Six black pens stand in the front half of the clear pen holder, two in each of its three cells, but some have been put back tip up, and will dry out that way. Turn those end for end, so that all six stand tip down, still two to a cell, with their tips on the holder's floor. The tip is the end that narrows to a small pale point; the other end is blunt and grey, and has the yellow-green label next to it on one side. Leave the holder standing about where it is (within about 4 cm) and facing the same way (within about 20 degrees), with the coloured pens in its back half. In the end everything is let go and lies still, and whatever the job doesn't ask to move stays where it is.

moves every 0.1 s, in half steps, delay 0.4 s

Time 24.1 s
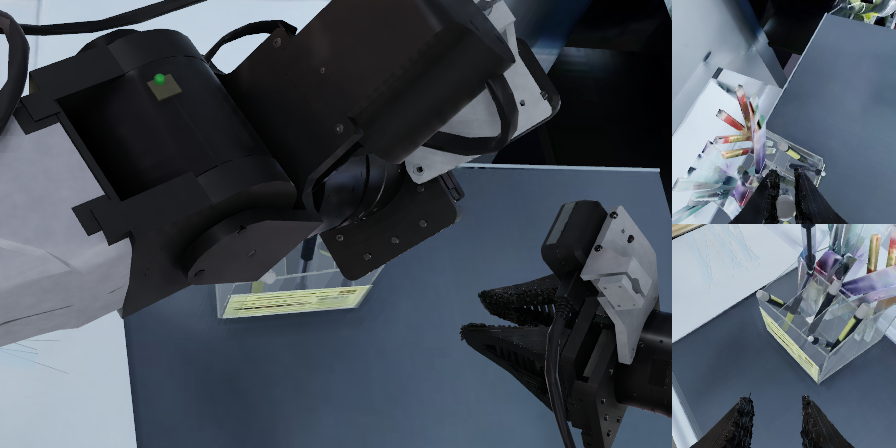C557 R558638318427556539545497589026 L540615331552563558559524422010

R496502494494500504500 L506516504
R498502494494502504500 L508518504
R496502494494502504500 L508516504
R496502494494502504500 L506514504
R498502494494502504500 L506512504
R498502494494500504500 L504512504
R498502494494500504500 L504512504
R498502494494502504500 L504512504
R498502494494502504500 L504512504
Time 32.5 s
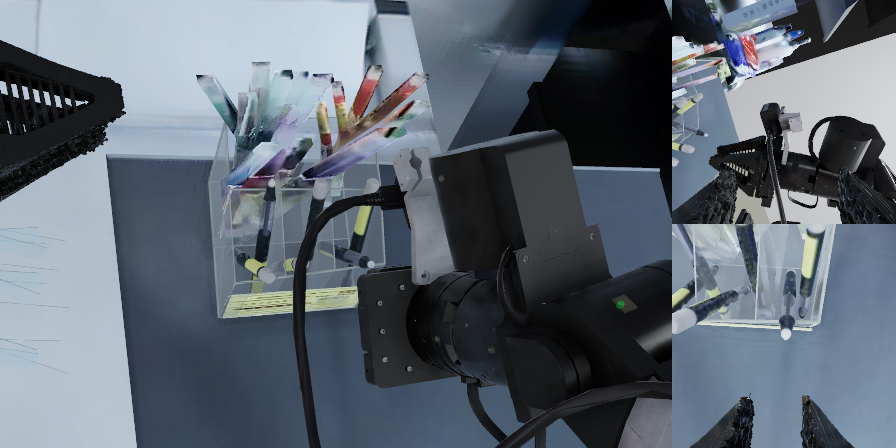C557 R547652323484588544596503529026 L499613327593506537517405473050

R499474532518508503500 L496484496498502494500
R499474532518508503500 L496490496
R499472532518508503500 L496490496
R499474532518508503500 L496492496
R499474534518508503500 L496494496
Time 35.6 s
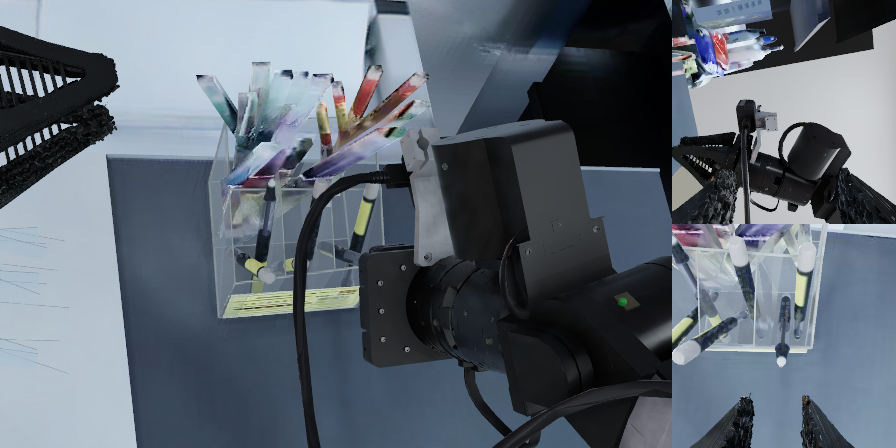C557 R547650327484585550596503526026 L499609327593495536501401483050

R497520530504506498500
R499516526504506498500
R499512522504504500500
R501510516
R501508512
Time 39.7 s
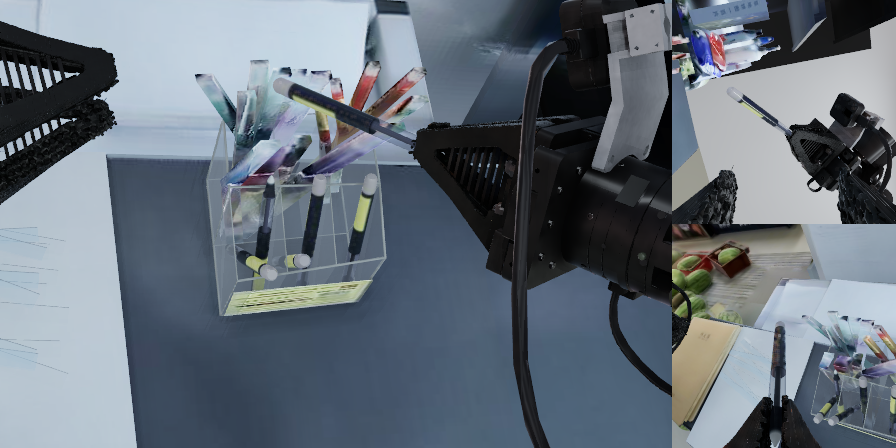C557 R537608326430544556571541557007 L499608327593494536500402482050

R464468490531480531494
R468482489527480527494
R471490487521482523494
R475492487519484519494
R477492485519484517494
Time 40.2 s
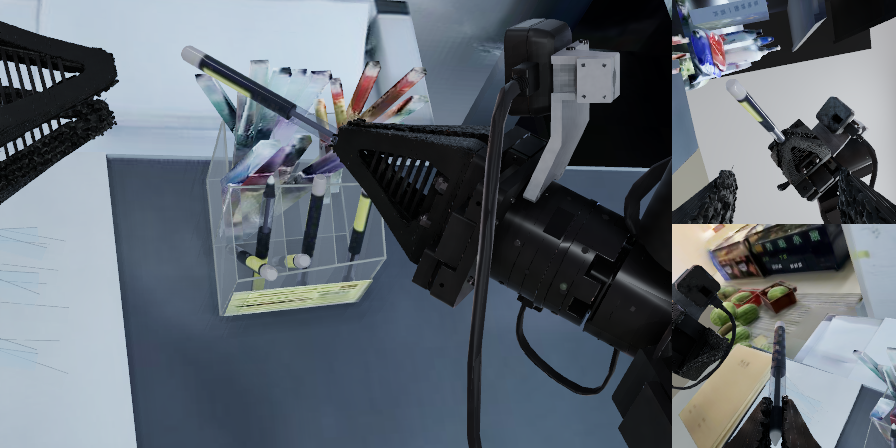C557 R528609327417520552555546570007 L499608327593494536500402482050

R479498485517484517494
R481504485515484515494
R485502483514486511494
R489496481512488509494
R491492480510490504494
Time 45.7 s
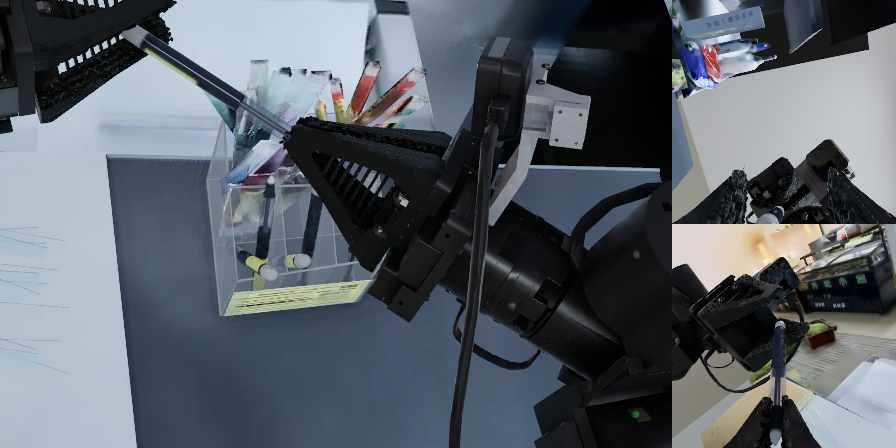C557 R522609326410497543538543582007 L505605339593492535499402481040

L498506504
L498506504
L498506504
L496504504
L496504502
L498502502
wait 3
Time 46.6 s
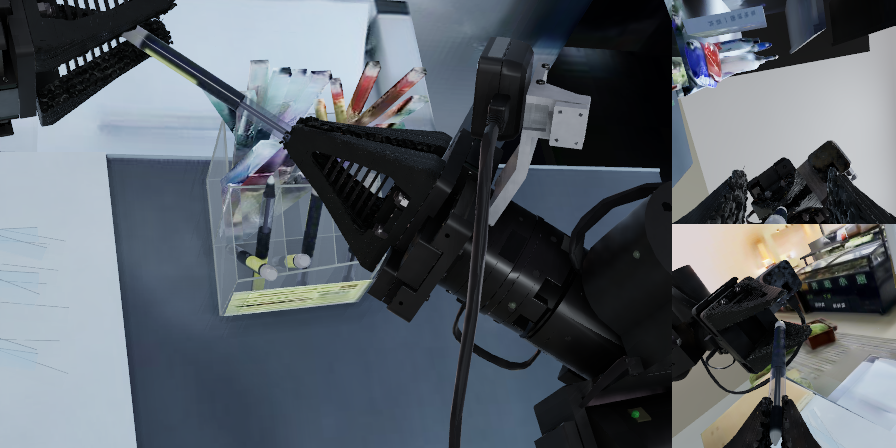C557 R522609326410497543538543582007 L505606340593493535499401483040

hold
hold
hold
hold
hold
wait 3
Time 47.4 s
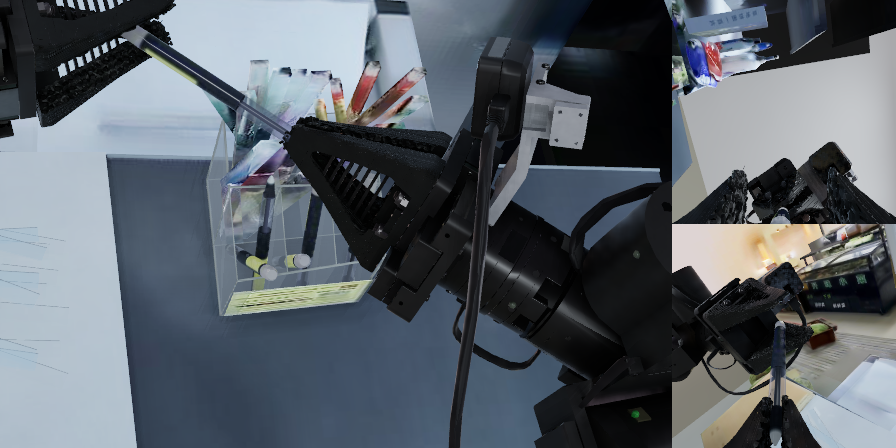C557 R522609326410497543538543582007 L505606340593493535499401484040

hold
L498504500
L498506496
L496508490
L497510488
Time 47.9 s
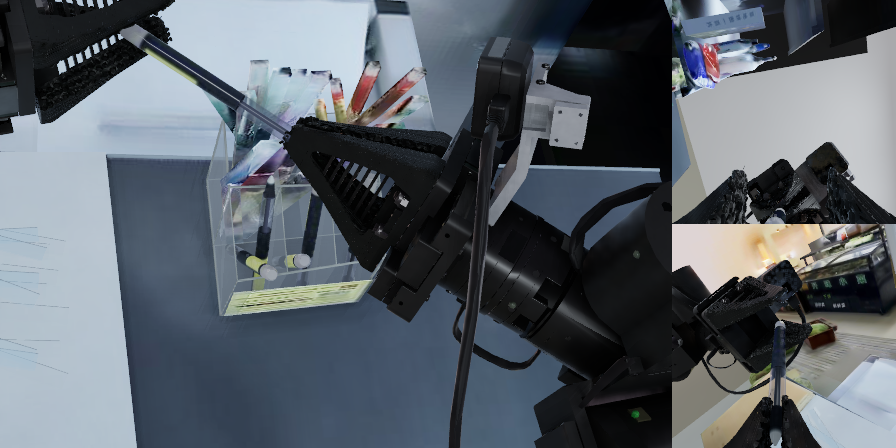C557 R522609326410497543538543582007 L504605340593492535498401483040

L497512486
L497510488
L498506490
L498502492
L498502492
L498504492
L498504492
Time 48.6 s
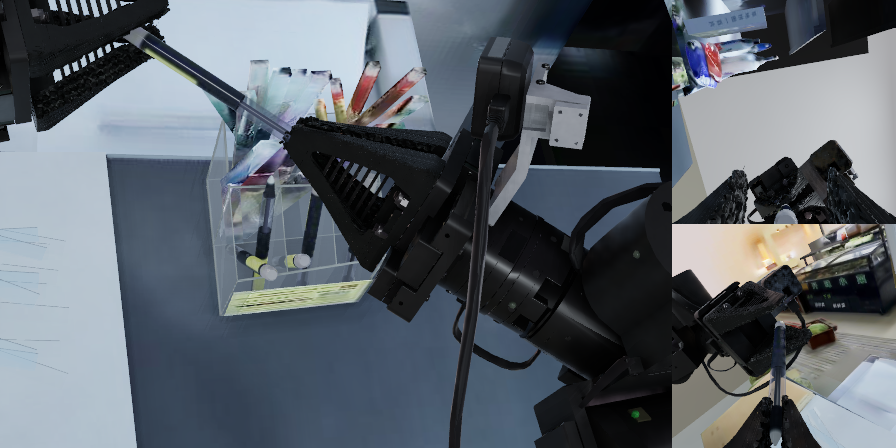C557 R522609326410497543538543582007 L504607339593492535498401483040

L498504492
L498504492
L498504492
L498502492
L500498494
L500492494
L500490496
L500490496
L500490496
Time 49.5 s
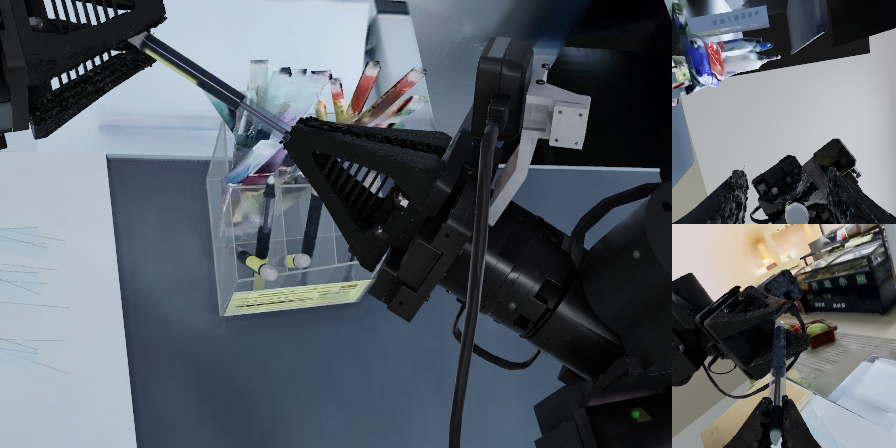C557 R522609326410497543538543582007 L504608339593493535499401484040

L500490496
L500490496
L500490496
L500490496
L500490496
L500492496
L500496498
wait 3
L502502500500502502460
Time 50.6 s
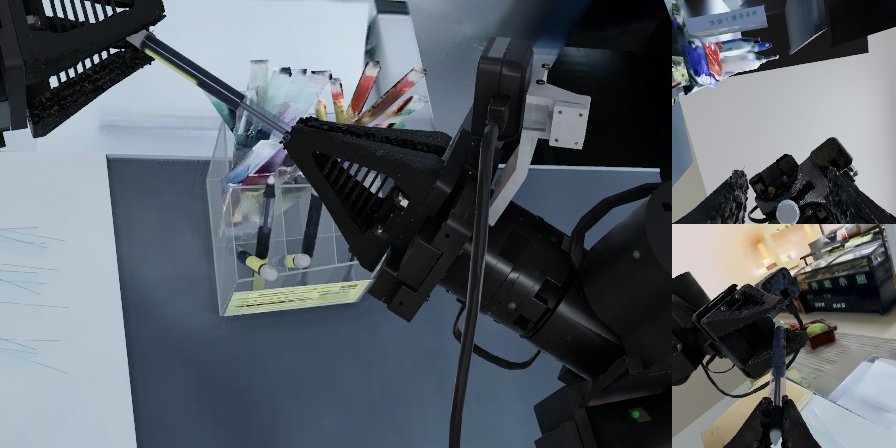C557 R522609326410497543538543582007 L504607339593492535498401483040

L502502500500502502460
L502502500500502502484
L502502500500502502490
L502502500500502502490
L502502500500502502490
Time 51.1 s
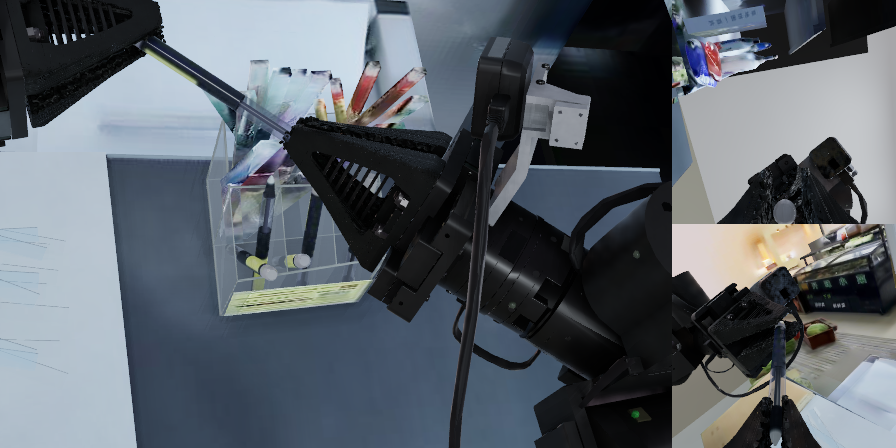C557 R522609326410497543538543582007 L504607339593492535498401483013

R500500500500500500519
R500500500500500500519
R500500500500500500515
hold
L500496504
L500494504
R521502489 L500494504
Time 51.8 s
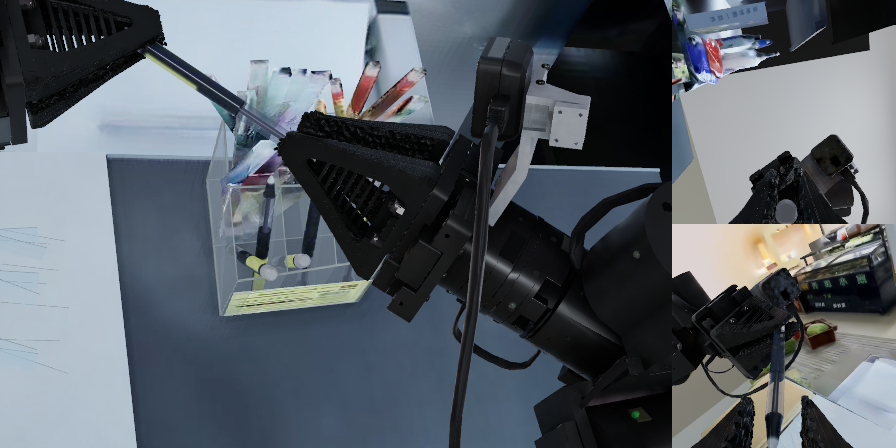C557 R522609326410497543538543582025 L504607338594493534499401484010

R541502480 L500494504
R565506475500498496500 L504490508506498502490
R577510477498496492500 L510484510510498506490
R573518477497492488500 L513480513512498511490
R571530479495488482500 L521476517517500517490
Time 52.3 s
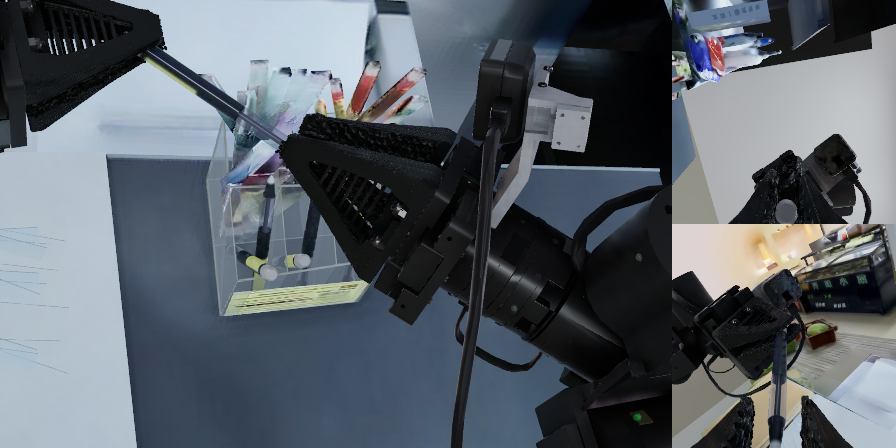C557 R523609325410497544538542582025 L504608338594494534499401484010

R569532483497484476500 L527476519521500525490
R561522489499482476500 L529480519521500527490
R557524486503480472500 L539488516523500533490
R557548482497480470500 L545500516524500539490
R541552476495484478500 L537514514517498531490
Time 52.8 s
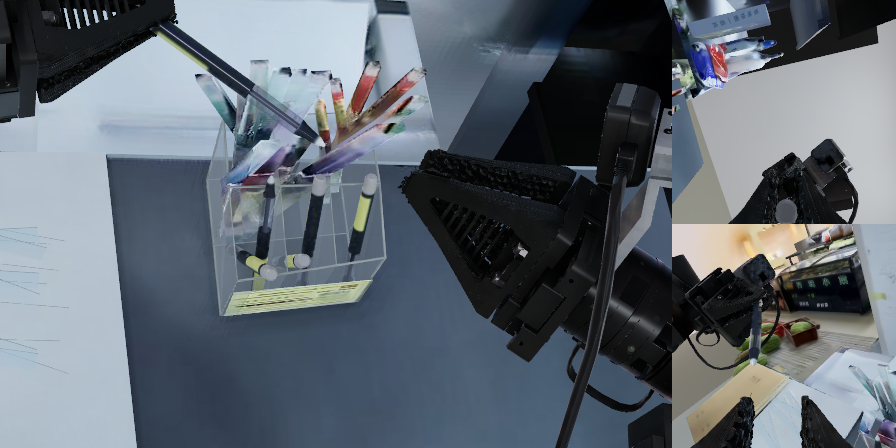C557 R539610324412500548544539581025 L505605340594496534503402479010

R546558466497486474500 L539524520518496535490
R550556460501486468500 L541542526516494541490
R546562458506484460500 L551538530522494547490
R542572456504484456500 L553534524528494549490
R528574455502484454500 L553546520528492551490
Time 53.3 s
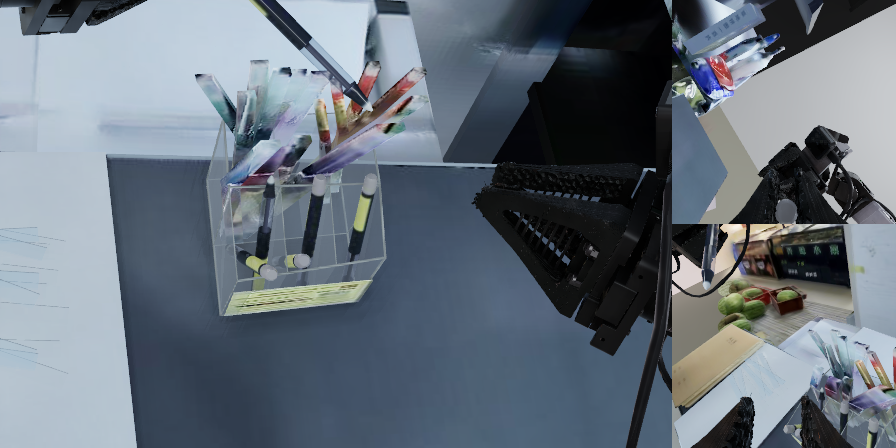C557 R551615327412516545548530583025 L511593341595503530516411458010

R514568459502484458500 L551558518528492553490
R507562466500488460500 L551568518528492555490
R505560470498492462500 L549570516528490555490
R505546478499494466500 L548574512530490555490
R505534486499496472500 L548576510530492555490
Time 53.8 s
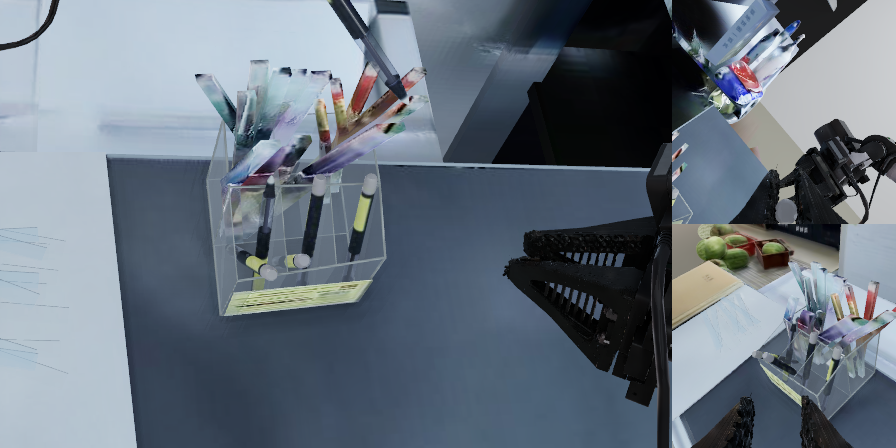C557 R561628323417537542549513586025 L521589343593518532535428440010

R500524492497498484500 L546578508532492553490
R498516494494500494500 L546582508534492554490
R496508494492500502500 L544588504534490554490
R496504494492502504500 L544588504536490554490
R494504492492500506500 L542590500536490552490
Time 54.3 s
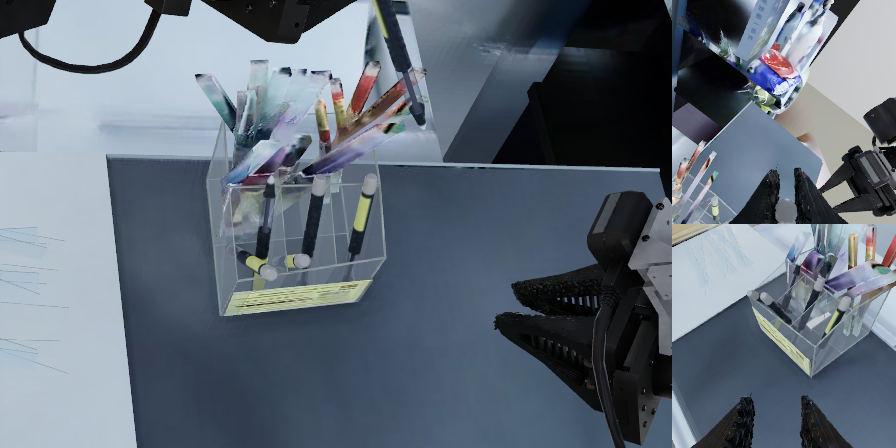C557 R563637319426555540546498589025 L532592341586534538550455426010

R492502492492500506500 L538590502536490550490
R492502492492500506500 L524574509528490539490
R492502492492500508500 L519570513524490535490
R492502492492500508500 L515566515521490531490
R492502492492500508500 L517566513521490527490
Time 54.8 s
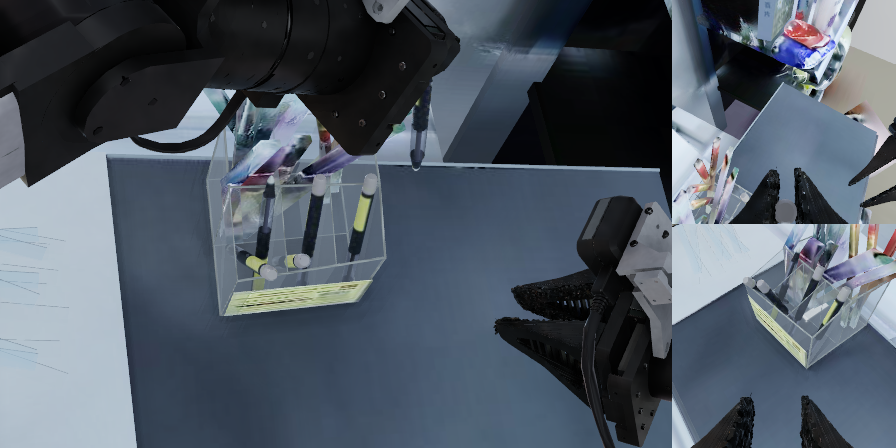C557 R563638320428557540546496589025 L541600337576546545557484419010

R492502492492500508500 L516558509515492521490
R492502492492500508500 L516556507511492519490
R492502492492500508500 L514560511509492516490
R492502492492500508500 L514566511509490516490
R492502494494500506500 L516568511507492516490
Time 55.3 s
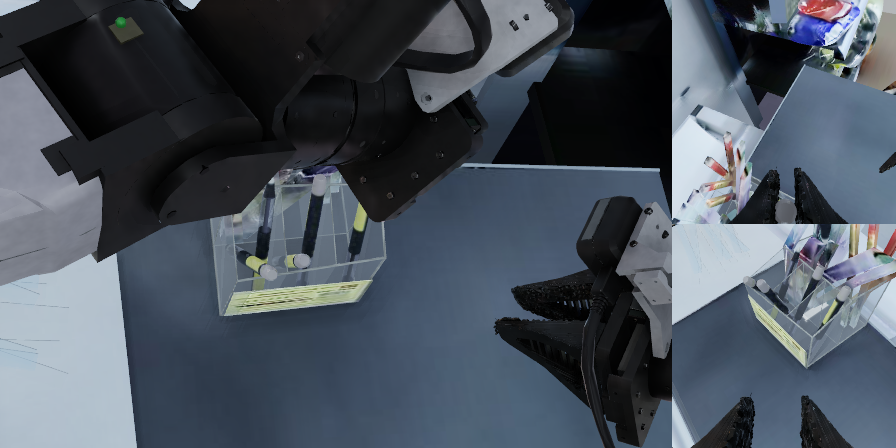C557 R563638320428557540546496589025 L545608335567552553557510419010

R494500496496500506500 L518570509507492516490
R496498498 L520566509507492514490
R496498498 L518562511507492512490
R496498498 L516558511506492510490
R496496498 L513556513504492508490
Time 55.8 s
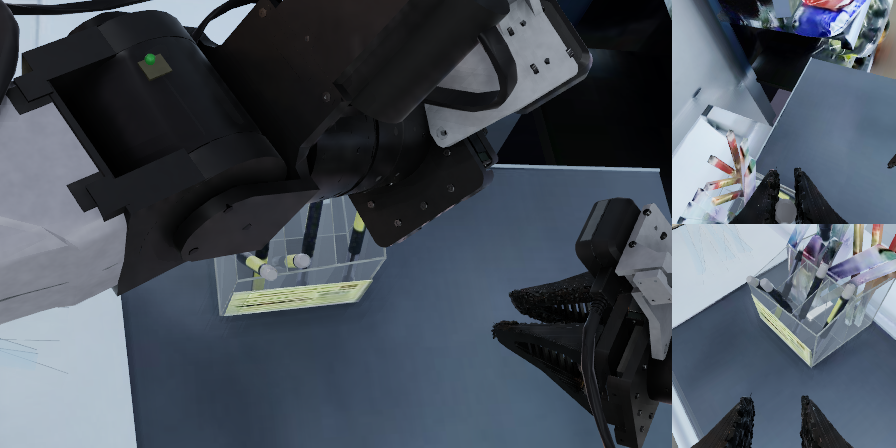C557 R563639319428557539546498589025 L546610333564553556556518419010

R496496500 L513552513504492506490
R496496500 L513552513502492506490
R496496500 L513552513502492504490
R496496500 L513550513502492504490
R496496500 L513548513502492504490
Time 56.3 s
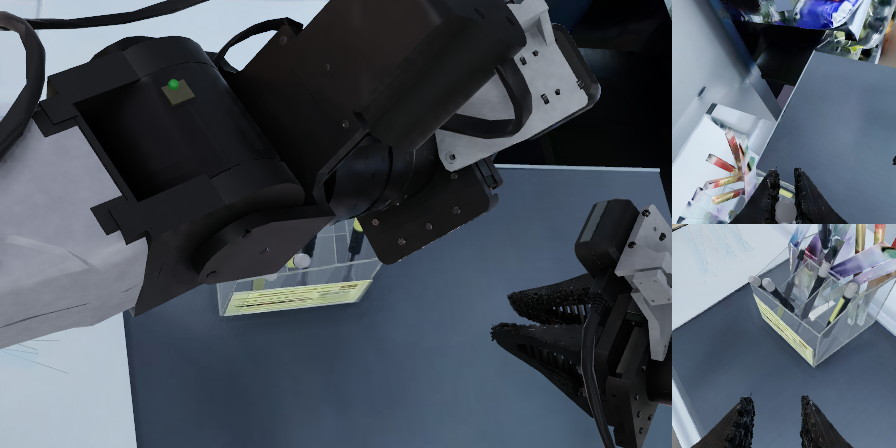C557 R563639319427557538546499589025 L547611333561554558555523420010

R496498500 L514546511502492504490
R496498500 L514546511502492504490
L514546511502494504490
L514546511502494504490
L514546511500492504490
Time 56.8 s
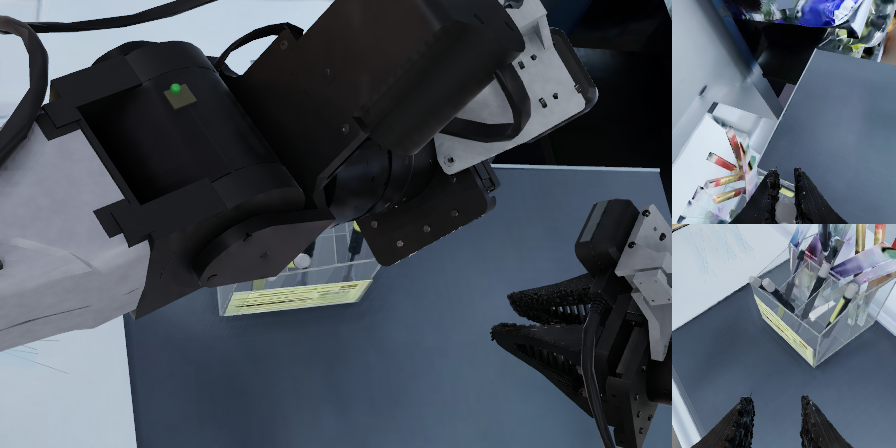C557 R563639319427557538546499589025 L546612333561554558555524420010

L514546511500492502490
L514546511500492502490
L514546511500492502490
L514546511500492504490
L514546511500492502490
L512542509500494504490
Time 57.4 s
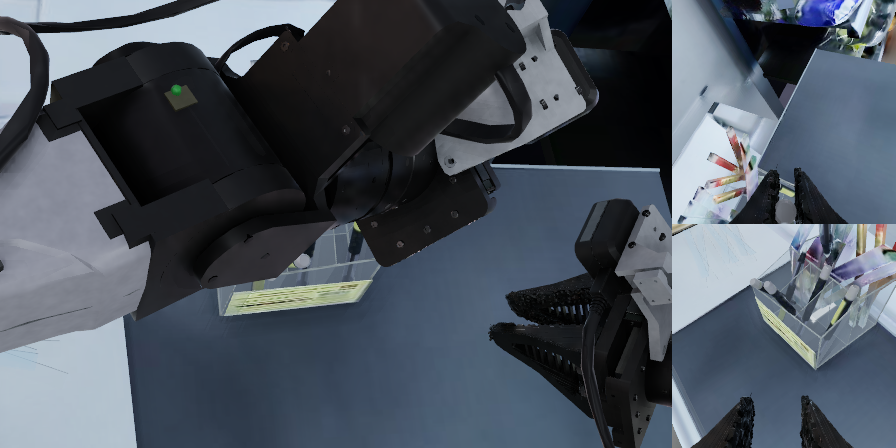C557 R563639319427556538546500589025 L547612333561554558555524420010

L510532508500494502490
L510526510502494500490
L510526508
L510526508
L508528508
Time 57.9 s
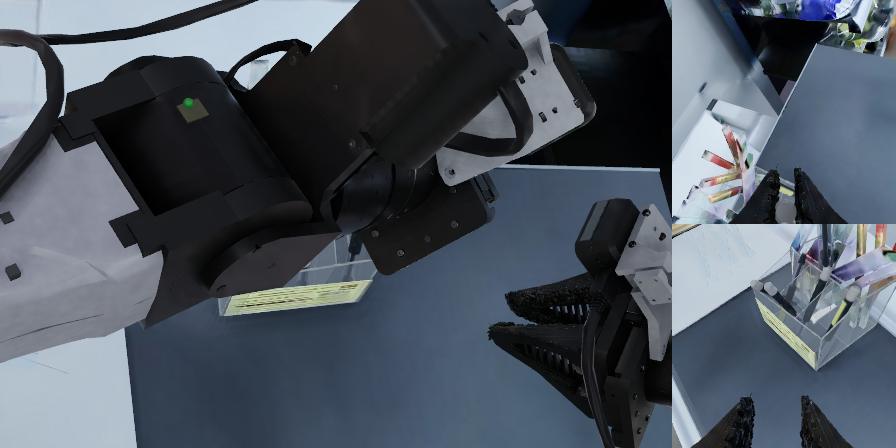C557 R562639319426556538546500589025 L547615333560555559555525420010

L508526508
L508526508
L508526506
L508526506
L508526508
